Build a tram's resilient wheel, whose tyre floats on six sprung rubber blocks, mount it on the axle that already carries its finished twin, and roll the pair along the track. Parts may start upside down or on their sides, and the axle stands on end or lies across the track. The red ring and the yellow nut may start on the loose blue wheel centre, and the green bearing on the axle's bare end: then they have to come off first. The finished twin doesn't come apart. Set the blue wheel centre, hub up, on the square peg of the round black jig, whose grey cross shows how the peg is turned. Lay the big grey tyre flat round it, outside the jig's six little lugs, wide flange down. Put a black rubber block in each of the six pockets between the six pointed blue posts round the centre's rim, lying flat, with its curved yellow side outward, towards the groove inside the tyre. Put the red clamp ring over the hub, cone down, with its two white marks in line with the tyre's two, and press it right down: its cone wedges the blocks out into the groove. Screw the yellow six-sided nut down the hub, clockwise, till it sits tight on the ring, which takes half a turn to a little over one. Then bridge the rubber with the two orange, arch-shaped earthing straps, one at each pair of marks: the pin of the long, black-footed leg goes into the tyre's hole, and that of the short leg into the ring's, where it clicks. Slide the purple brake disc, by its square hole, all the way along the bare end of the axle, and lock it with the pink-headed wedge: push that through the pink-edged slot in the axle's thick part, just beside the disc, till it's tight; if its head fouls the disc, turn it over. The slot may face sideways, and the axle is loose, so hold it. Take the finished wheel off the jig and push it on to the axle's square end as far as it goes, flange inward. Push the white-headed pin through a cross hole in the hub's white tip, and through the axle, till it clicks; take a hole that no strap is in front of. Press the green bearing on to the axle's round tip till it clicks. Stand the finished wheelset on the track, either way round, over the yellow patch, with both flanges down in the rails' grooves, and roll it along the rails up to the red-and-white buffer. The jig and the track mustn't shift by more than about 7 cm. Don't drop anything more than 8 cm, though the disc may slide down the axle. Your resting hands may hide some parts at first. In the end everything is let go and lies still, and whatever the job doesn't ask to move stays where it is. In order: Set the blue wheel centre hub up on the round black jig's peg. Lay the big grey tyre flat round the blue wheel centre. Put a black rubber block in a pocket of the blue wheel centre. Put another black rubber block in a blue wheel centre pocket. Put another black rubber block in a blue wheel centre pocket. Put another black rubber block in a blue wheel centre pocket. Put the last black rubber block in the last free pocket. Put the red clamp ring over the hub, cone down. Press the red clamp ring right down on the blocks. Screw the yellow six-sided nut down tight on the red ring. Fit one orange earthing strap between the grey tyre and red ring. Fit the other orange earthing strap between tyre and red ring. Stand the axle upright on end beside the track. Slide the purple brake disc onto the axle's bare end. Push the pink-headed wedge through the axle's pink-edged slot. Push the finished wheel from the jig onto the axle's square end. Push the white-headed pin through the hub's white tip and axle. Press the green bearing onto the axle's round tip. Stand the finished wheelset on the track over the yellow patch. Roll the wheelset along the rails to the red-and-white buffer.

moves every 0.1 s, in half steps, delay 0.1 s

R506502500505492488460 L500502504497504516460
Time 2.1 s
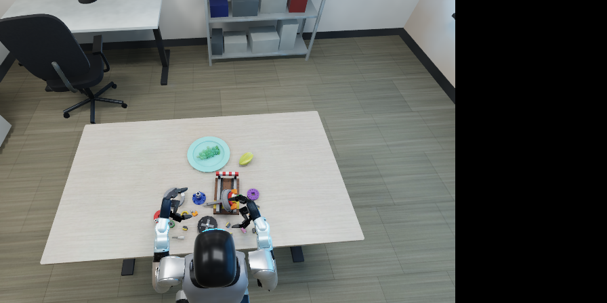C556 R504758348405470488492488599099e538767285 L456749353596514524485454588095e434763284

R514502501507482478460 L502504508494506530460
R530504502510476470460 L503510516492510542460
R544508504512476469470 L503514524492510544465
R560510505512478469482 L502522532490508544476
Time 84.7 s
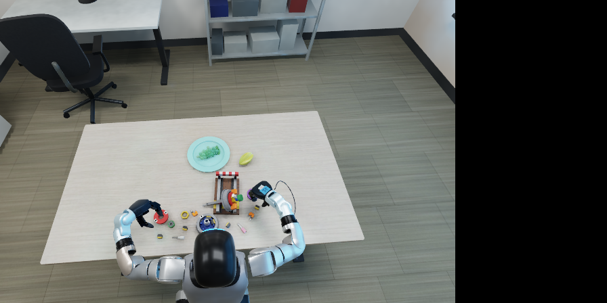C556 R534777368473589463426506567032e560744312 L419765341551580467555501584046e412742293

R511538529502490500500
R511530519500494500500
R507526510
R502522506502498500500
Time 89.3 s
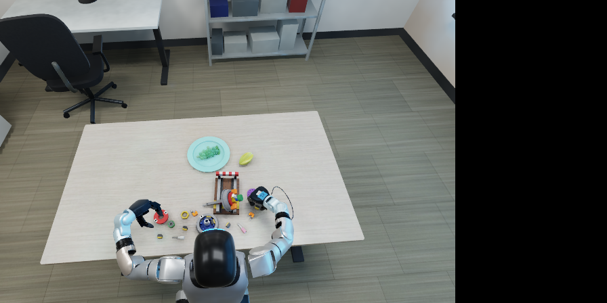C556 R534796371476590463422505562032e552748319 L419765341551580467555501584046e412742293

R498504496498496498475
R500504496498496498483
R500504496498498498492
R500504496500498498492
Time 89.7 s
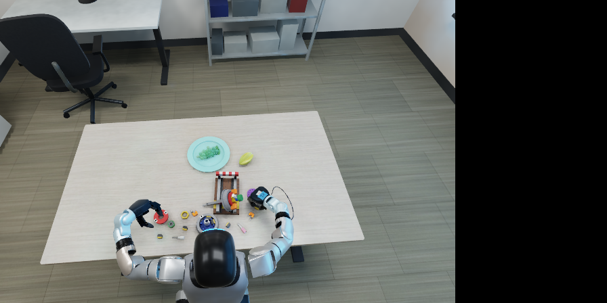C556 R534796371476590463421505561021e552748320 L419765341551580467555501584046e412742293

R500504496500498498492
R500504496
R502506496
R502506496
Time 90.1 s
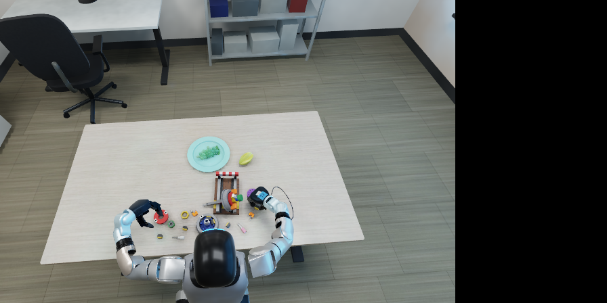C556 R534796371476590463421504561021e552748319 L419765341551580467555501584046e412742293

R502506496
R502506496
R500504496
R500504496
R500504496
R502506496
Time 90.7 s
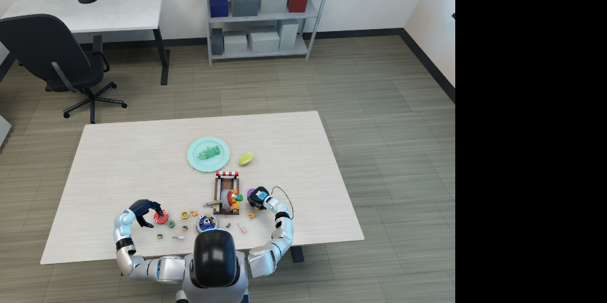C556 R534796371476590463421504561021e552748319 L419765341551580467555501584046e412742293

R502506496
R502506496
R500504496
R500504496
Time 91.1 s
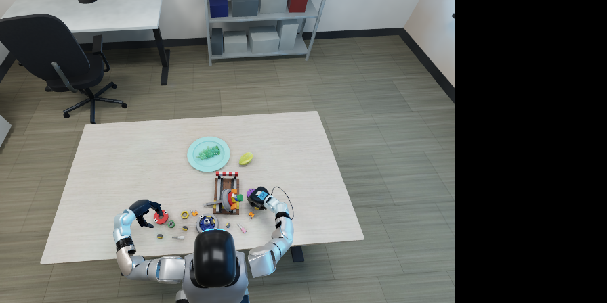C556 R534796371476590463421504561021e552748319 L419765341551580467555501584046e412742293

R500486496
R500468496
R502452492
R507446488500498502490
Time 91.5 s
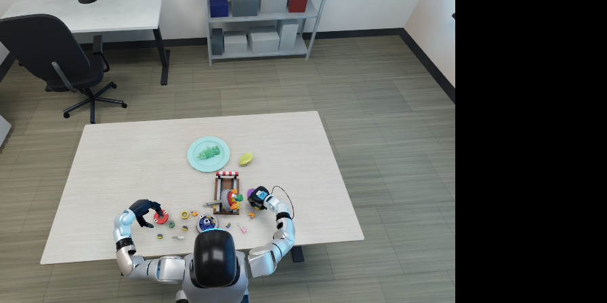C556 R534794370478590462421506560021e554747318 L419765341551580467555501584046e412742293

R511444475500494502490
R514442463502492502490
R501438448502488502490
R485432443502486504490
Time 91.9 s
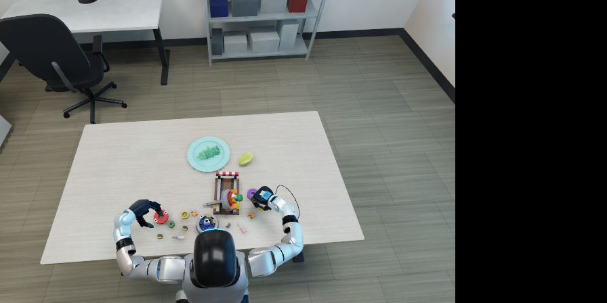C556 R538785364480590460419508558021e561744311 L419765341551580467555501584046e412742293

R459430440504484504490
R443434437504486504490
R433444442504488504490
R432454452504490504490
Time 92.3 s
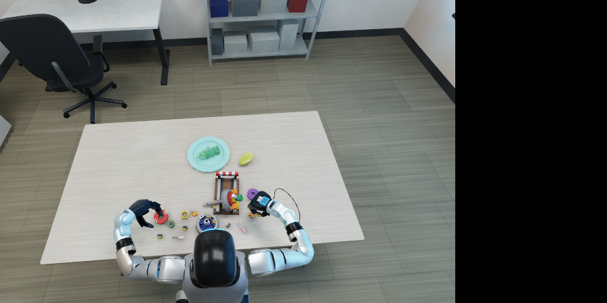C556 R531775353483589459414506550021e566741303 L419765341551580467555501584046e412742293

R438466459502492502490
R436476461502492500490
R432482460500492500490
R430488460500492498490
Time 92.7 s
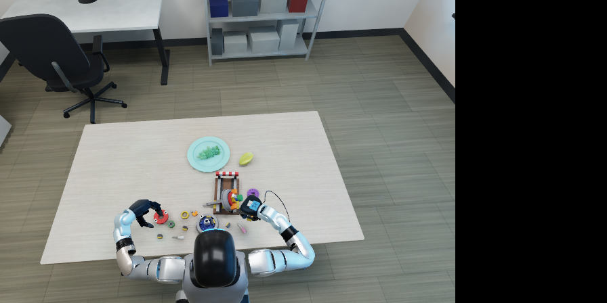C556 R519768346483590459411503545021e566742301 L419765341551580467555501584046e412742293

R430496464500492496490
R428502468500492496490
R431506470498494496490
R431510474498494496490
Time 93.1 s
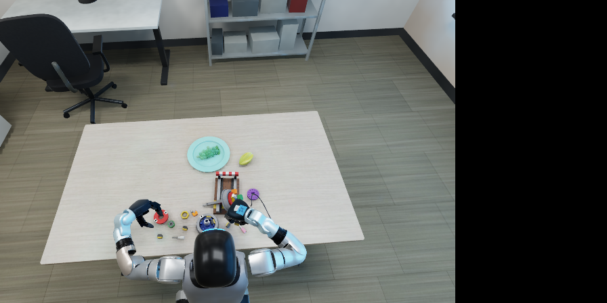C556 R505766340485590459408502539021e560749306 L419765341551580467555501584046e412742293

R429514476500494496490
R427518480500492496490
R427524486500492496490
R428532494500492494490
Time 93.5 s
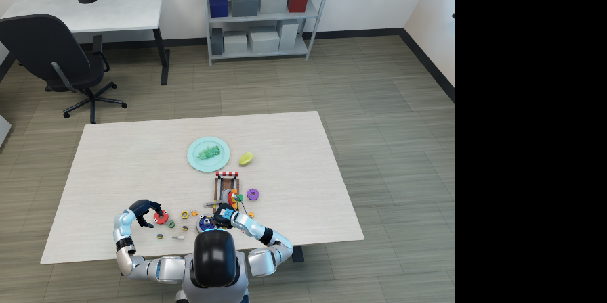C556 R492767337486590458406502534021e550755311 L419765341551580467555501584046e412742293

R428536498500494494490
R456528498500496494490e456518504
R462530506500496496490
R461532512502494498490
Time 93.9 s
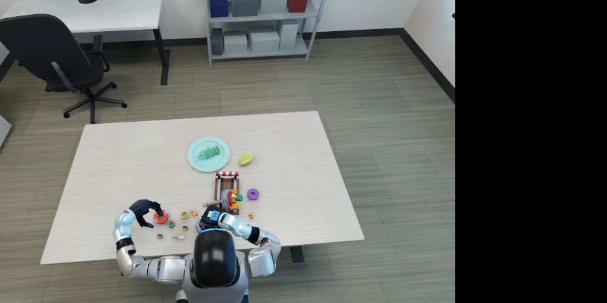C556 R481772337490589457405504531021e540759315 L419765341551580467555501584046e412742293

R457534514502494500490
R464530508502494498490
R476520505
R482520503
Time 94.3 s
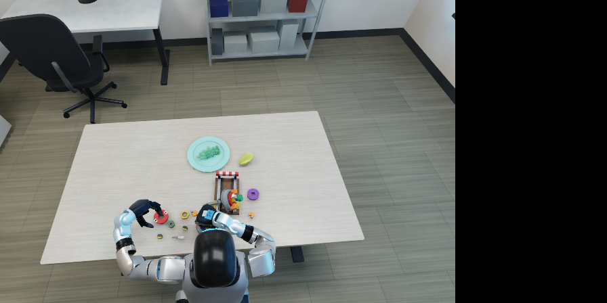C556 R475777339491589456404505528021e535760316 L419765341551580467555501584047e412742293

R486520501
R488520499502496500490
R488516499
R488516499
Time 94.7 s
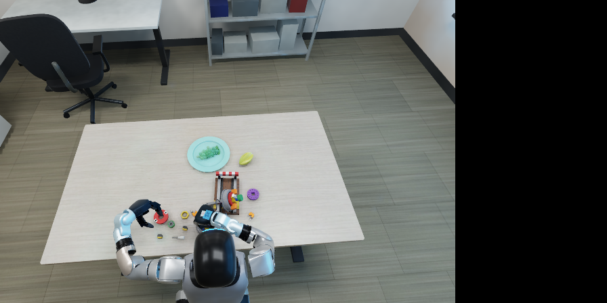C556 R473780340492589456404505528021e534760317 L419765341551580467555501584047e412742293

R488514499
R488514497
R490510497
R490504495
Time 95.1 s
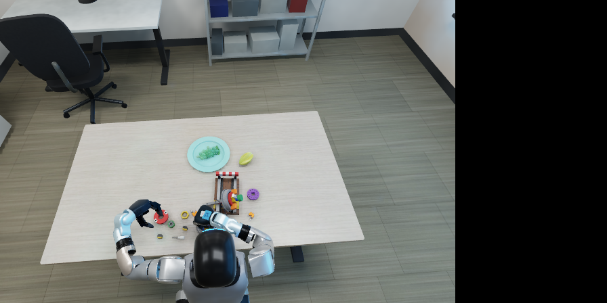C556 R472783341492589456404505527021e533760317 L419765341551580467555501584047e412742293

R492500496
R492498496
R494498496
R494498496
R494498496
R494498496
R494498496
R494498496
R494498496
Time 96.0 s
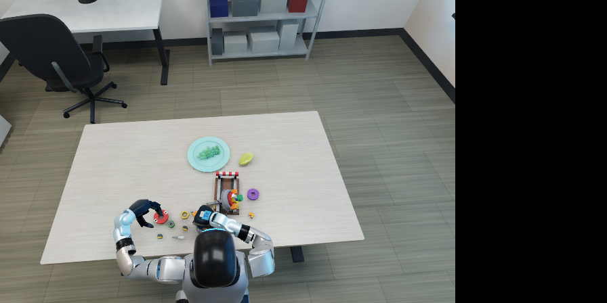C556 R472784341492590456404505527021e532760317 L419765341551580467555501584047e412742293

R496498496
R498498496
R498498496
hold
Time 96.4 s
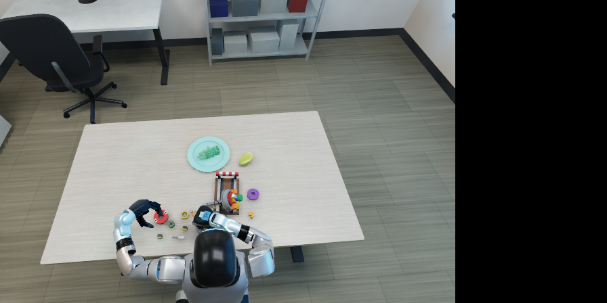C556 R471783341493590457404505526021e532760317 L419765341551580467555501584047e412742293

hold
hold
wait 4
R500504500502502508490
R500508500503504518490
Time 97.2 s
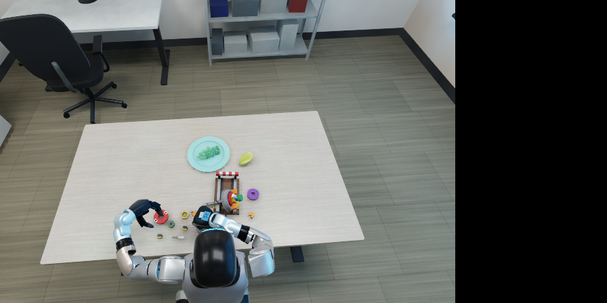C556 R471783340492590457404504526021e533760316 L419765341551580467555501584047e412742293

R502508502507506524490
R504506506507508524490
R502502506505506516490
R502500504504502506490
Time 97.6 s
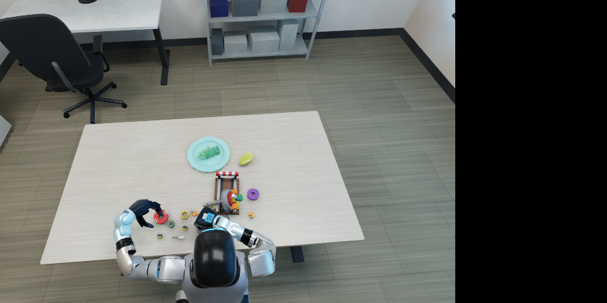C556 R472785340479589459405492530021e535762313 L419765341551580467555501584047e412742293

R502506504
R502512502
R502516502
R502512500
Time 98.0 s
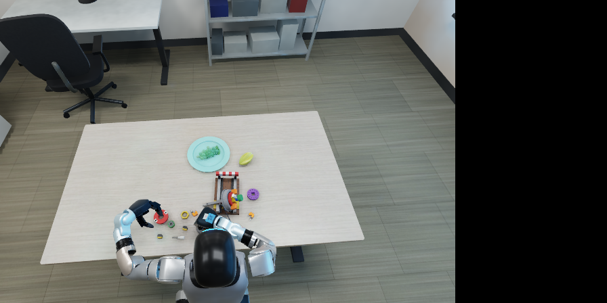C556 R472786340477589461405489530021e536762312 L419765341551580467555501584047e412742293

R502508500
R506504498
R510504499
R510504499
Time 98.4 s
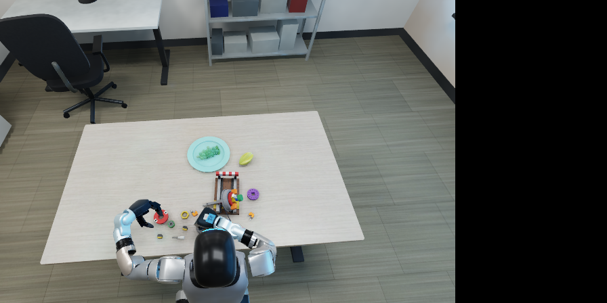C556 R472787340477589461405489530021e536762312 L419765341551580467555501584047e412742293

R506502500
R500504500497500488490
R498508502493502474490
R498510502495502476490
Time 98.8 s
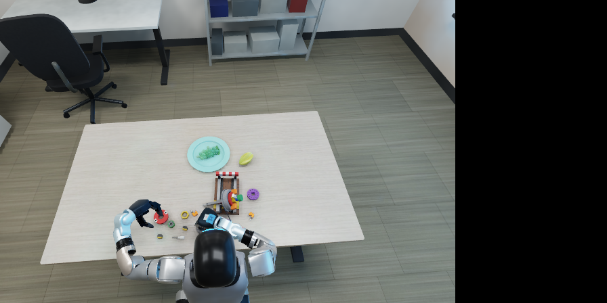C556 R472787340481590460405493530021e536762312 L419765341551580467555501584047e412742293

R502510502499502486490
R506508500
R504504502
R504504502
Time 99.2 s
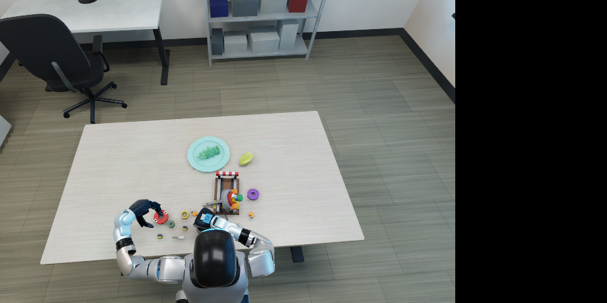C556 R471788340487590459405500530021e533762314 L419765341551580467555501584047e412742292

R504504502
R504504502
R504504502
R504504500
R504502500
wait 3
R502502500498500498514 L486494499502486494500
R502502500498500500507 L470488498505470486500
L462484496509460482487
L460480498511456481487
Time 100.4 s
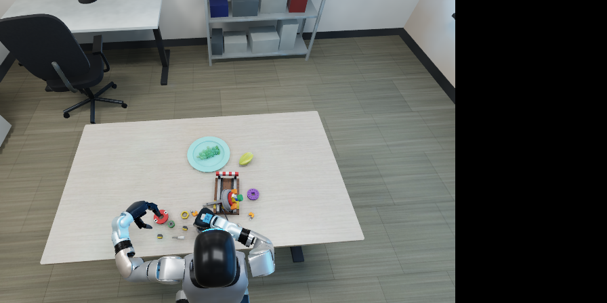C556 R472788340488591459405501530021e533762314 L417765340557577472545498589046e412742290

R500502500500500500516 L462480496511456483492
R500502500500500500516 L466482496513458481495
R504484504498500500513 L468486494511458481500
R506468508498500498510 L470488494511458481500
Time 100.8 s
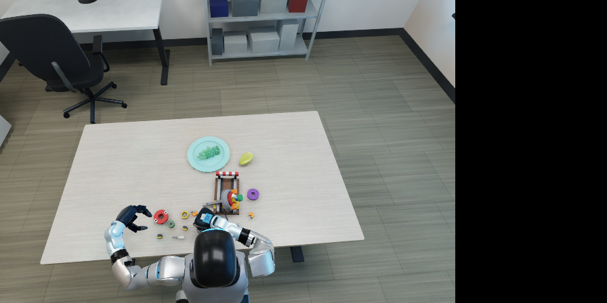C556 R472787341488591460405501530027e533761314 L411763338570571493520490598039e412743283

R503452512498500500509 L472492493511456481500
R495440514500500506507 L472494491511456481500
R499440514500502506506 L475496489511456483500
R501440514498502506505 L477496487509458482500
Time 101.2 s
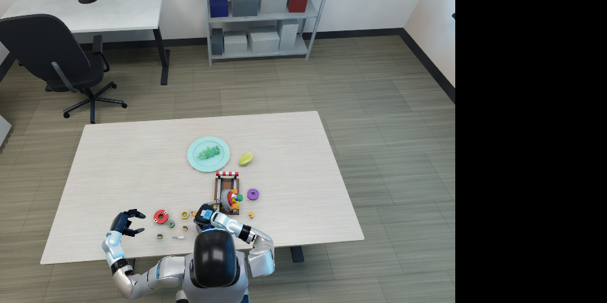C556 R473781343490591459405503530031e534760317 L406763336577562516492485598038e414745276

R517434515491506510516 L481498487509460484500
R533430514485510511515 L485500489509464486500
R536436510485510513513 L488502491507470488500
R546444508487510513509 L491502489505474490500
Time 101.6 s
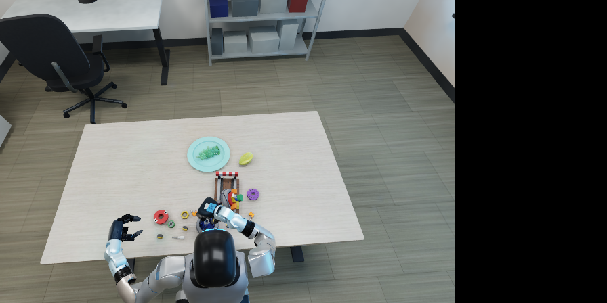C556 R477771345486588455406503534039e536757319 L404764334576553537468482593038e418748270

R560454507487510511507 L491506488505472490500
R568458507487510511506 L491506488505472488500
R568462506489506513505 L493508488503470490500
R570466506489506513505 L493510486498468494500
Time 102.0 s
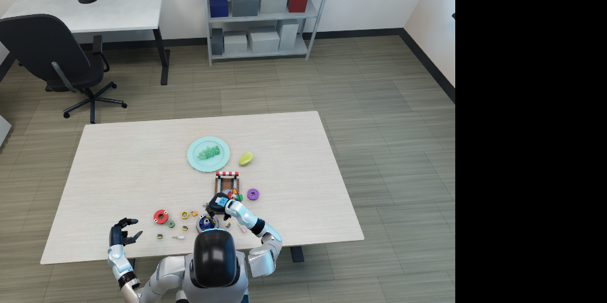C556 R489765347479583449409502541042e544755318 L403765332572547551451482585038e422750266

R564472505491504512505 L497510486496472496500
R564474505493504512505 L497512486490472499500
R570478506493506512500 L499514486486472501500
R568480506493506510500 L501514486484474503500
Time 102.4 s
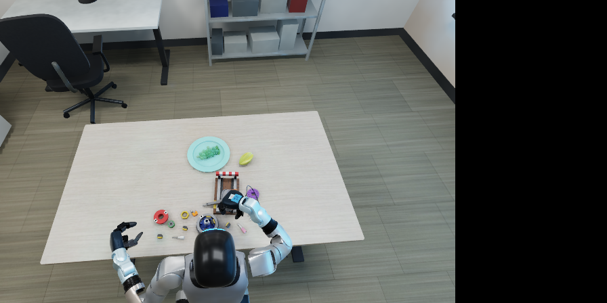C556 R502762348474579445410502544043e552752314 L403767331564545562436486576038e425751263

R568480507493506512500 L503518486482474503500
R572482508493508512500 L505522484482472503500
R576484508493508512500 L507524484482472503500
R578486508493508512500 L507522484482474505500
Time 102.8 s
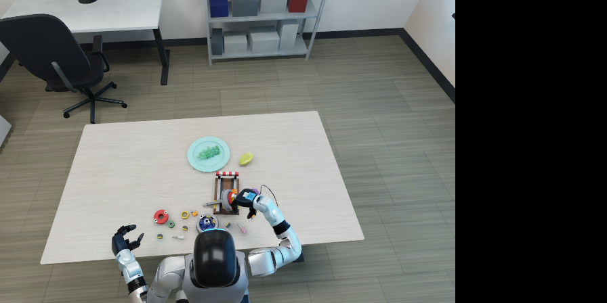C556 R515761348469575441412502548043e559749308 L403769330553551568425492565038e428752261

R580488508493508512500 L509522486482474505500
R584490508491508512500 L511524485480472503500
R556488507495506510500 L507518488486482503500
R556492507495508510500 L509518488486482503500
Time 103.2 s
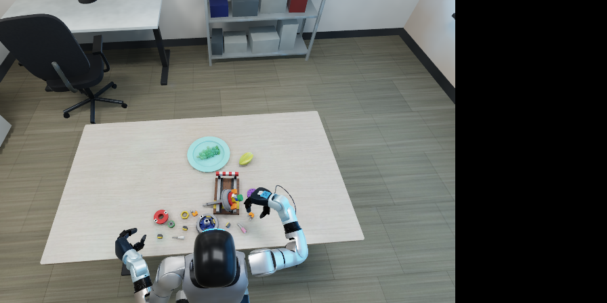C556 R528761349464570438414502552043e563745305 L405772328542558570415497553038e431754260

R566496505493510510500 L511522489484478503500
R584498506491512512500 L517524489482474503500
R558494505495508510500 L511518491486484503500
R556502505491512512500 L515520489484480505500
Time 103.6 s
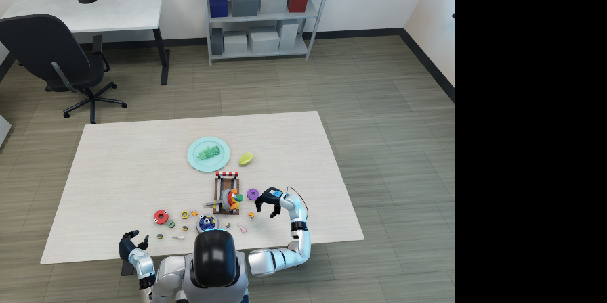C556 R540762350459564435417503555043e564744305 L407774328533563570409500542038e433757263

R562512505485518515500 L519526489482472505500
R556514505485518515500 L520524491484474503500
R530506502493510510500 L523528489480472505500
R510500501500504506500 L529532489476466505500
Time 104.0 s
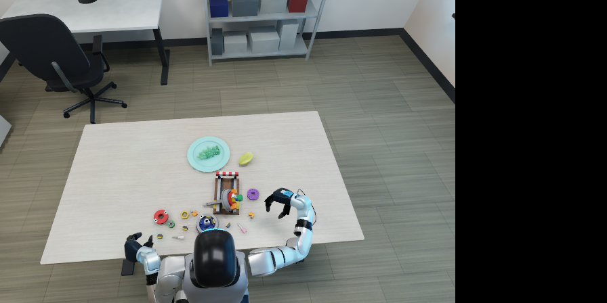C556 R549765350450556434421503562043e564743308 L410778328522569569404502528038e438760267

R504494502 L536536494474462505500
R502492504 L536534492476466505500
R500490504 L528528491480476505500
R500490504e500498502 L516518491486488505500e521504513
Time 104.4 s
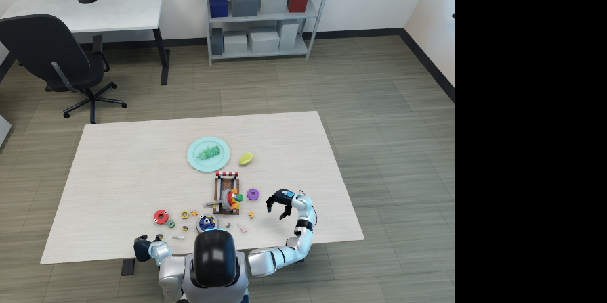C556 R550765350450555433422504562043e564743308 L415783329507577564400503507038e446765276

R500490504e500498502 L506508494492496504500e502500502
R500492504 L512514503496500500500
R500490506e500498502 L510512503e504500500
R500490506e500498502 L508508502e502500500
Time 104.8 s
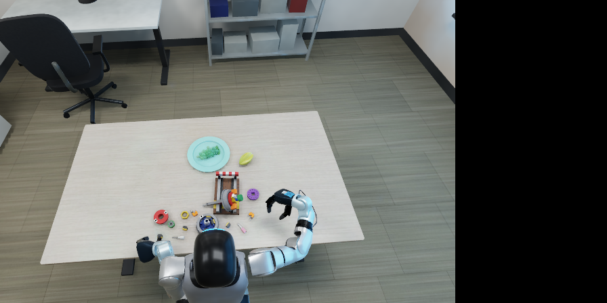C556 R550765350450555433422504562043e564743308 L416785329503580561400502502038e448766277

R502490506 L510510505498500500500
R502490504e500498500 L508510504e502500500
R502490504 L510514505
R500490504e500498500 L510510503e502500498
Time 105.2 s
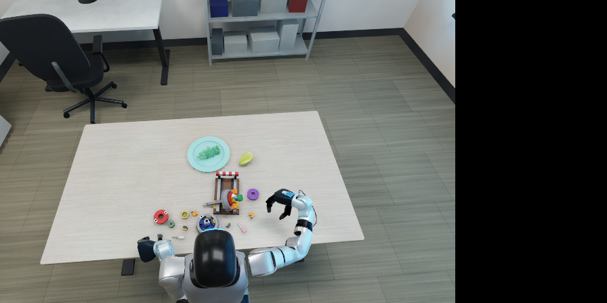C556 R550765350450555433422504562043e563743308 L417786329502580560400502501038e448766278

R500492504 L510512503498500502500
R500492504e500498500 L510510503e502500500
R502492504 L512514505
R502492504 L514514509498502500500
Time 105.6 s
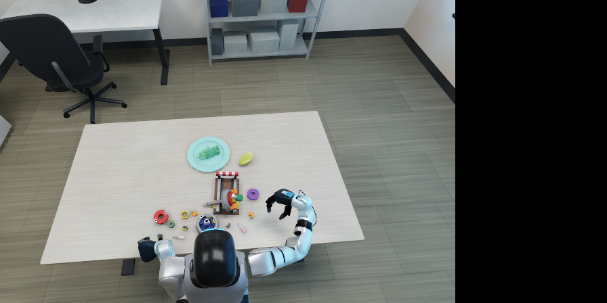C556 R550765350450555433421504562043e563743308 L416788330500580560400501500038e448766278

R502492504e502498500 L512512505e504500502
R502490504 L514512505496500498500
R502492504 L514510505
R502492504 L512508505
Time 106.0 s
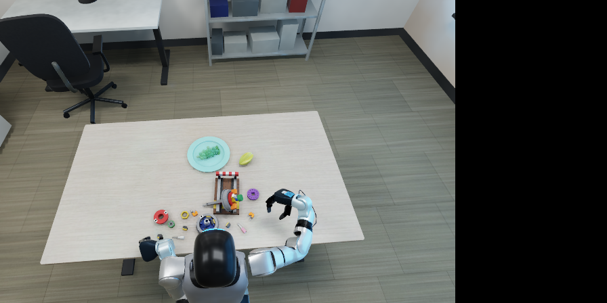C556 R550765350450555433421504562043e563743308 L417789330500581559400501499038e448766278

R502492504 L510506501
R502490504 L510504503
R502492504 L510502501
R502492504 L510502501
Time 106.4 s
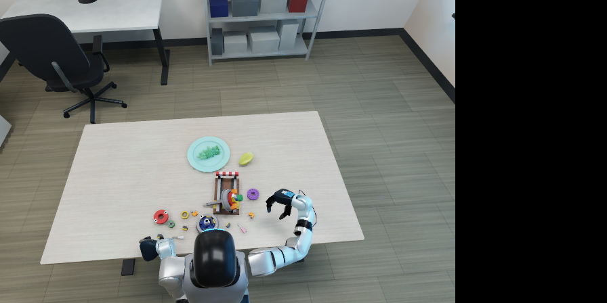C556 R550765350450555433421503562043e563743308 L417790331500581558400501498038e449766279

R502492504 L510502501
R502492504 L510502501
R502492504 L510502503
R502492504 L510502501
R502492504 L510502501
R502492504 L510502501
R502494504 L510502501
R500494504 L510502503
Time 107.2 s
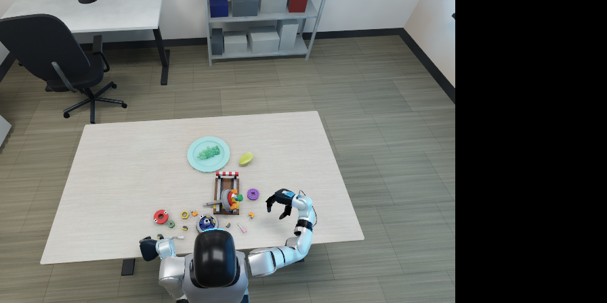C556 R550765350449555434422503562043e563743308 L417790331500581558400502498038e449766279

R500494502 L506500502
R500494502
R502494502
R502494502
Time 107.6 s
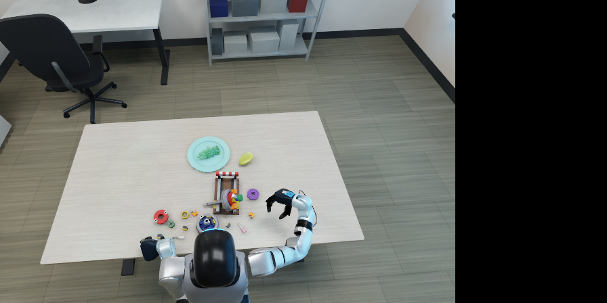C556 R550765350449555434422502562043e563743308 L418790331501581558400502499038e449766279

R502494502
R502494502
R502494502
R502494502
